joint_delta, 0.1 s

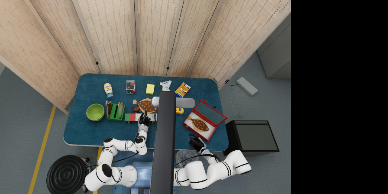R joints 15 -70 -18 -84 85 -68 -50, 269 -320 137, 62 61 49, 66 -6 -75, 24, tips -30 82 134, -35 120 133, -30 80 72, -46 84 67, -64 89 60. L joints -59 -129 -61 -111 6 103 -42, 428 18 232, 92 -1 40, 39 16 -91, 6, tips 32 90 129, 38 111 128, 32 81 71, 49 85 65, 66 90 57. Camera 4 31 1297, 45 -1 -89, 2 -100 2

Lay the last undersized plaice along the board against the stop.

R500499501500501500500507t500501500m500500500 L505495438531398501428494t500500500m500500500
